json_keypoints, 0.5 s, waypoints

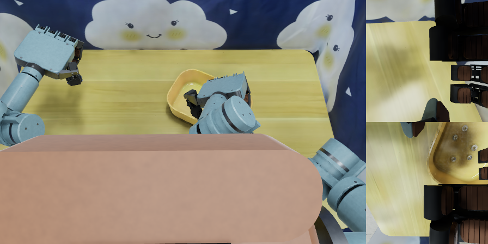R 391 -131 110, -49 -21 -84, -74 62 27, 95, tips -75 -58 118, -102 -166 116, -78 -179 112, -14 -81 61, 5 -92 53. L 508 272 167, 2 16 -99, 100 9 4, 18, tips -72 83 100, -69 108 104, -47 120 105, -12 82 60, 8 91 52. Camera 8 -14 846, 44 -2 -90, -1 -100 1
{"right": {"points": [449.8, -105.0, 211.3, 433.2, -166.6, 94.5, 348.5, -94.9, 125.6], "thumb": [-74.9, -58.0, 118.1], "index": [-102.0, -166.4, 115.9], "middle": [-78.3, -179.3, 112.2], "ring": [-14.1, -81.4, 61.4], "little": [5.4, -92.1, 52.7]}, "left": {"points": [504.9, 253.1, 285.8, 526.8, 274.2, 168.1, 488.5, 270.8, 166.7], "thumb": [-71.8, 82.6, 100.0], "index": [-69.3, 107.6, 104.4], "middle": [-47.5, 120.4, 105.1], "ring": [-12.1, 82.1, 60.3], "little": [8.3, 91.4, 52.4]}}

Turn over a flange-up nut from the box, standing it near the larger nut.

{"right": {"points": [460.2, -102.9, 214.3, 455.1, -163.4, 100.4, 381.9, -104.0, 111.7], "thumb": [-73.9, -64.1, 114.8], "index": [-92.5, -149.1, 119.0], "middle": [-69.4, -162.0, 115.9], "ring": [-14.1, -81.4, 61.6], "little": [5.4, -92.1, 52.8]}, "left": {"points": [504.9, 252.8, 285.8, 527.2, 274.1, 168.2, 488.1, 270.6, 166.7], "thumb": [-71.2, 82.7, 99.6], "index": [-69.1, 107.2, 104.1], "middle": [-47.4, 120.3, 105.1], "ring": [-12.1, 82.5, 61.1], "little": [8.3, 91.6, 53.0]}}
